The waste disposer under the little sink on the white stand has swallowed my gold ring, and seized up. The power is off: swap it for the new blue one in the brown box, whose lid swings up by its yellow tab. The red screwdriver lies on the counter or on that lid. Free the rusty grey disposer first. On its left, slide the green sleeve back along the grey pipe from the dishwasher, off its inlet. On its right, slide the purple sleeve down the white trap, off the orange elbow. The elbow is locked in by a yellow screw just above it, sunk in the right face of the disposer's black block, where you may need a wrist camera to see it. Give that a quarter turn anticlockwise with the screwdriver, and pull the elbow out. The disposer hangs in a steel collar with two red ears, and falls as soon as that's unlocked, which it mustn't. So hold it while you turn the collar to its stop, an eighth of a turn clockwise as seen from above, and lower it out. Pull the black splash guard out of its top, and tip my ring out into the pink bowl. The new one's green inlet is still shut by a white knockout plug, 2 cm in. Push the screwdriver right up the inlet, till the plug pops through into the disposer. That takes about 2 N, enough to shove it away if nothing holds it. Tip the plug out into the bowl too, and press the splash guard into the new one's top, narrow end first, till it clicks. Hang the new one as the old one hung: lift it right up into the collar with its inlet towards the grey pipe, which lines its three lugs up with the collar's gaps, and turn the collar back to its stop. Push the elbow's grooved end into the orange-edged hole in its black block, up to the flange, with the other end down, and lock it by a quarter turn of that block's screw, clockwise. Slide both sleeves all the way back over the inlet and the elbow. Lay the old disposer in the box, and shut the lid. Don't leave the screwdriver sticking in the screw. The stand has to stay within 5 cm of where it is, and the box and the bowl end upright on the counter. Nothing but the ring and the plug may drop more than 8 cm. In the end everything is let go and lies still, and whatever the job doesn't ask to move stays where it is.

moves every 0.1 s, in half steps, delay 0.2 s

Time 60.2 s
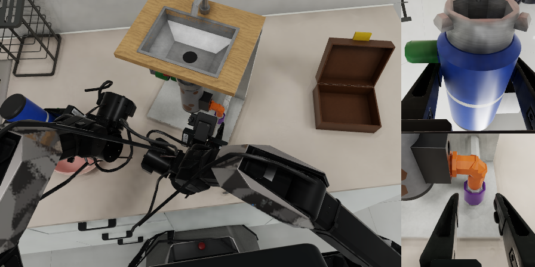C566 R510669335535533588593500463033 L414646321410523536464507407056

R514516528503506494500
R513512524505504497500
R510508518504504499500
R507506509
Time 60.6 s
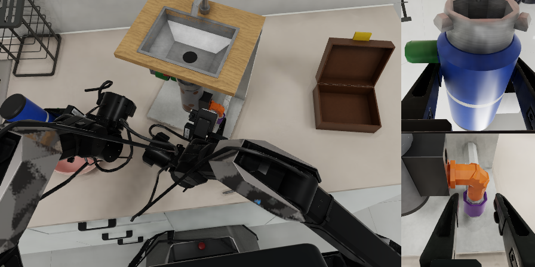C566 R512671340539529587591501459033 L414646321410523536464507407056

R507506509
R506502513
R510504514
R512504514
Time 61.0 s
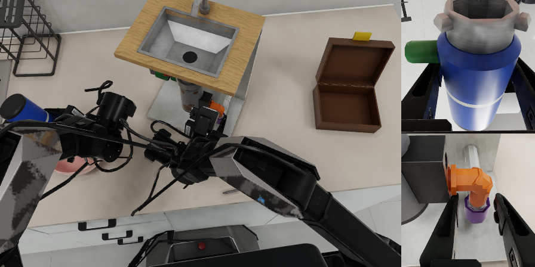C566 R513672342540528587591500458033 L414646321410523536464507407056

R509502509
R505500505
hold
R502498500500500500476
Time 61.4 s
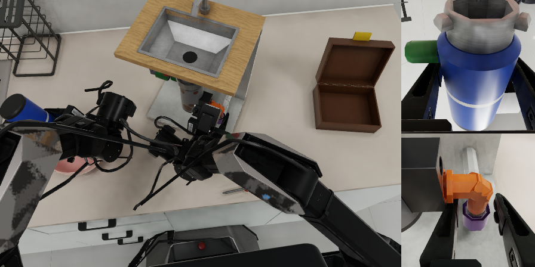C566 R514673344541527587590500457033 L414646321410523536464507407056

R502498500500500500476
R502498500500500500489
R502498500500500500492
R500498500500502500492
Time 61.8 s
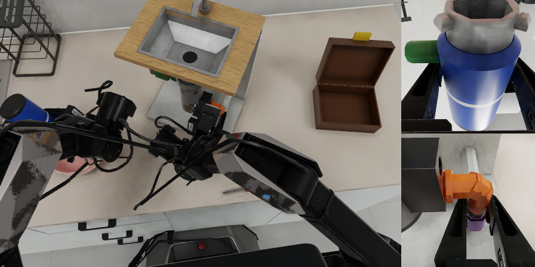C566 R514673344541527587591500458018 L414646321410523536464507407056

R500498502500502500492
hold
hold
hold
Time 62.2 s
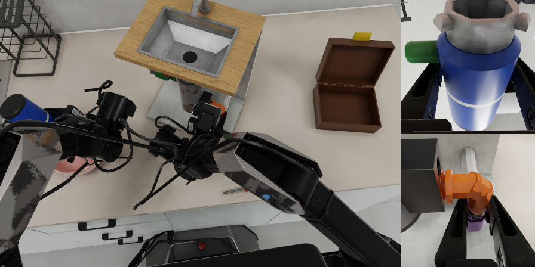C566 R514673344541528587590499457017 L414646321410523536464507407056

hold
R507500497
R511500496
R511500496
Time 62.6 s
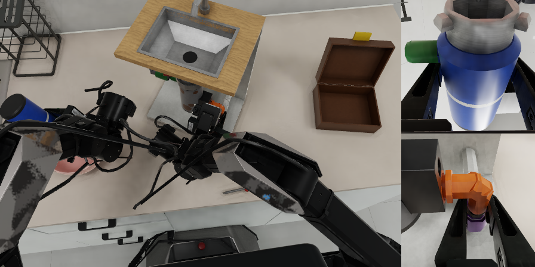C566 R514673344541528587590500457017 L414646321410523536464507407056

R511498496
R513498494
R511498496
R511498494
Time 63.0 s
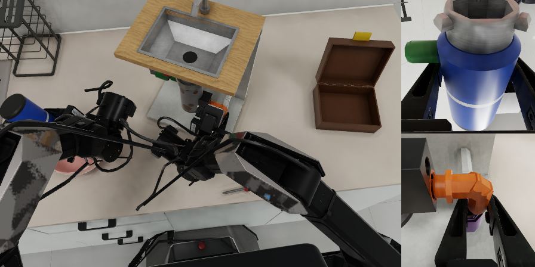C566 R516673343542527587590500457017 L414646321410523536464507407056

R513498494
R511498496
R511498496
R513498494
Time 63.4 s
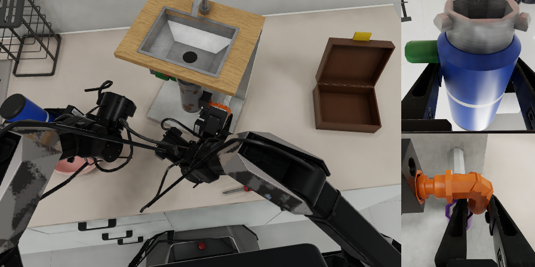C566 R518673342542527587590500457017 L414646321410523536464507407056

R511498496
R505500497
hold
hold
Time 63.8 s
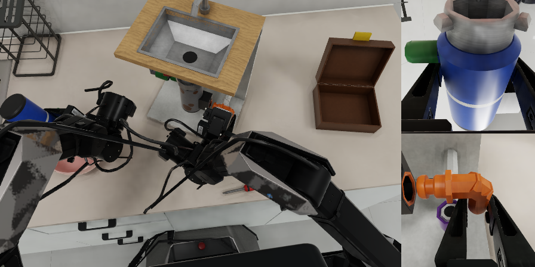C566 R520672341542527587590500457017 L414646321410523536464507407056

hold
R523502493485500508490 L524510500504506486490
R544504488471500518490 L551520499510510471490
R550514487457504528490 L590532491513514451490
R542530486448508535490 L614542482513514439490
R534534475446512537490 L623550474507510436490
